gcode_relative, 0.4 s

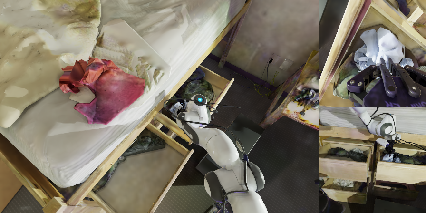R 750 -340 -431, 19 -10 -98, 63 78 4, 10. Camera 392 156 737, 40 -28 -88, -57 -82 0

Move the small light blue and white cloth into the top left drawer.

G91 G1 X-3.8 Y5.1 Z52.9 A0.2 B0.5 C-0.2 S0.4
